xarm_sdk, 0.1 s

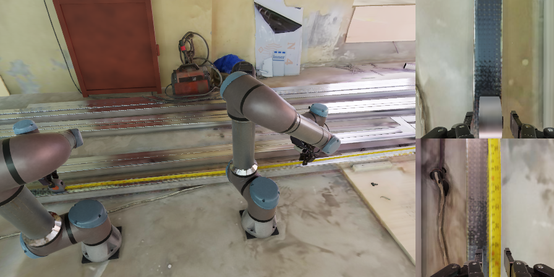R 252 -634 98, 0 0 -100, -100 1 0, 30. L 281 563 116, 0 0 -100, 100 0 0, 50. Camera -620 -10 1003, 77 -12 -62, -15 -99 0
right.set_servo_cartesian([252.3, -634.4, 97.7, -180.0, 0.3, -90.3])
right.set_gripper_position(295)
left.set_servo_cartesian([281.2, 563.3, 115.6, -180.0, 0.1, 89.7])
left.set_gripper_position(488)

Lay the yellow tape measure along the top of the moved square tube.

right.set_servo_cartesian([251.6, -634.1, 94.9, -180.0, 0.3, -90.3])
right.set_gripper_position(289)
left.set_servo_cartesian([280.3, 563.5, 108.8, -179.7, 0.1, 89.7])
left.set_gripper_position(487)
